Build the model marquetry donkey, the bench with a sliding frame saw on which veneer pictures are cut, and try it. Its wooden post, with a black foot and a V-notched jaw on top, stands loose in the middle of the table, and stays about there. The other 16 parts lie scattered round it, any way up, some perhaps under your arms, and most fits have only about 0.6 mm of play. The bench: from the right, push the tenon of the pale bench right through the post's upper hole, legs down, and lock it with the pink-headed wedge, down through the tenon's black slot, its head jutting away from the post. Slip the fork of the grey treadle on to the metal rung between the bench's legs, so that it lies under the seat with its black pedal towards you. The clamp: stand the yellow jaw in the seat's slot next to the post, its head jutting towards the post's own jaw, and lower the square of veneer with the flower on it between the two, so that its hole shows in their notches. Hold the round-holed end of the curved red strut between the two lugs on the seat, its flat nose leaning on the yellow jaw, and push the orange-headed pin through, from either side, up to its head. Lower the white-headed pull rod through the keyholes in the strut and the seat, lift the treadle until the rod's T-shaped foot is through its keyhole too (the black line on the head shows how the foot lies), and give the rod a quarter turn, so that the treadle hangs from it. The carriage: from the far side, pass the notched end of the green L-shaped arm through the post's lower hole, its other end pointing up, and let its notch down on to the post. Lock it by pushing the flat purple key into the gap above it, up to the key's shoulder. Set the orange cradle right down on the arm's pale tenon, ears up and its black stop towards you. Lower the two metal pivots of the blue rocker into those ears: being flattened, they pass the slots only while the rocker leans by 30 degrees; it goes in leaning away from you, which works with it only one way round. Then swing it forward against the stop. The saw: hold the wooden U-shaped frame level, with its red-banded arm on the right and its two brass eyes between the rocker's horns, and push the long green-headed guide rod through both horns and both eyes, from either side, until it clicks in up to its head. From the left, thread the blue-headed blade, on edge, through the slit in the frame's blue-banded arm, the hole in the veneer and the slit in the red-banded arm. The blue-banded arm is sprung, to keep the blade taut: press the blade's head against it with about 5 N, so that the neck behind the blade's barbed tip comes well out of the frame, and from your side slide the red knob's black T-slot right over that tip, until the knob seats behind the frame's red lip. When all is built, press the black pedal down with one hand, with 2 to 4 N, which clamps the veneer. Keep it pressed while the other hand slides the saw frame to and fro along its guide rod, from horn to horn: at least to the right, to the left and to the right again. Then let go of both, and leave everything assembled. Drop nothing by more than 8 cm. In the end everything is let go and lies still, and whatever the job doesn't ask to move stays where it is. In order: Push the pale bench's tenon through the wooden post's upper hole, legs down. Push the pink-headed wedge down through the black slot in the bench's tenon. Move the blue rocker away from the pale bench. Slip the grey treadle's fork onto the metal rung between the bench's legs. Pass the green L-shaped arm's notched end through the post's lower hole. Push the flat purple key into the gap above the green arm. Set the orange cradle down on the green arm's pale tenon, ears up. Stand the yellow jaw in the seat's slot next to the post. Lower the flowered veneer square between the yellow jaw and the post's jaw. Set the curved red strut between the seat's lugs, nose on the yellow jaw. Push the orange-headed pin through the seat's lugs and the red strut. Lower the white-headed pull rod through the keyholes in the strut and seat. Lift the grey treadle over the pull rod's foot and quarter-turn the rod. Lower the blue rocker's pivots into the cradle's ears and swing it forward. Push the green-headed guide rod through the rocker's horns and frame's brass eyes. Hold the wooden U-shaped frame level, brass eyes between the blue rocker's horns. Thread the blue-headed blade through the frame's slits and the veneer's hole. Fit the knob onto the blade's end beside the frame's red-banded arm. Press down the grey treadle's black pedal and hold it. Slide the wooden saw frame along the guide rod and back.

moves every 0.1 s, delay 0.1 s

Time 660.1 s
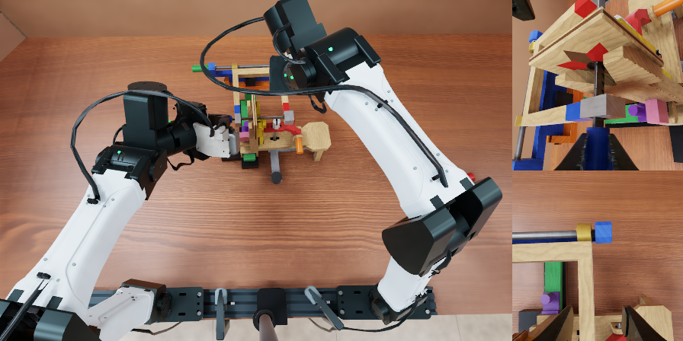C572 R520638345495585552600505502033 L485649328562555555501570429013

R548521490499516497500
R549520489500517498500
R547517488501517498500
R547516488501517498500
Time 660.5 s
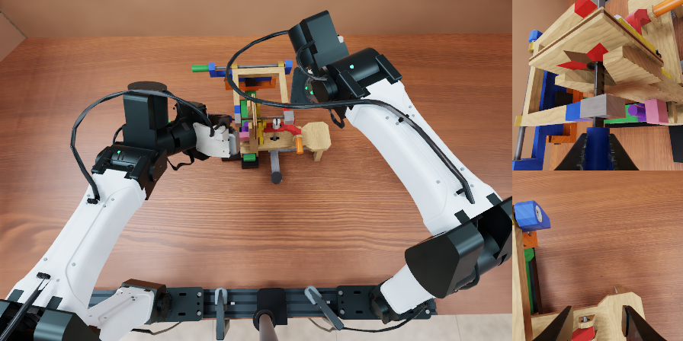C572 R533645341505585552599503487033 L485649328562555555501570429013

R547518488502517498500
R547520488501517498500
R547520487501516498500
R547520488501516498500
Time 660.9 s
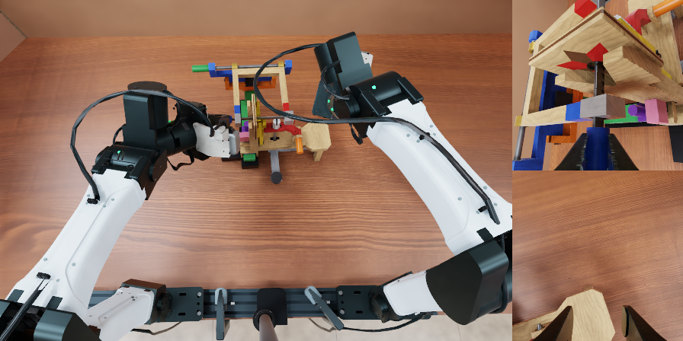C572 R547650337514584553596502471033 L485649328562556555501570429013

R547520487501516498500
R546520486501516498500
R546520485500516498500
R546520484500516498500
